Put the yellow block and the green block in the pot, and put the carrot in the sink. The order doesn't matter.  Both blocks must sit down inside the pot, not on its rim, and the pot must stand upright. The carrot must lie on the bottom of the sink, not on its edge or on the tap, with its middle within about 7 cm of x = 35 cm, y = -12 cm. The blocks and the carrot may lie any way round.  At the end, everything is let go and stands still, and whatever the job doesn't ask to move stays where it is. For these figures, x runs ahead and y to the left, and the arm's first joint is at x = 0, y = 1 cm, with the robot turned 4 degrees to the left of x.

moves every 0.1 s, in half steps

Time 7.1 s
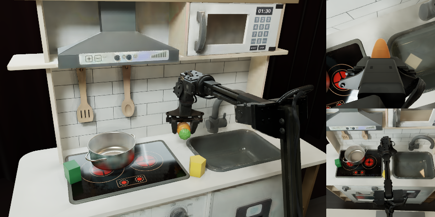C523 R515590422492597522400493496037

hold
hold
R524514501
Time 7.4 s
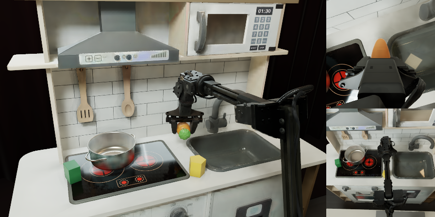C523 R515591421492597522400493494037

R551530505500502500490
R544524504
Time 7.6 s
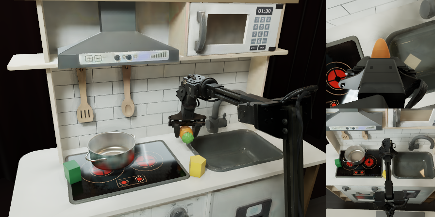C523 R519593421492597521400494493037

R555526506500506500490
R564530506
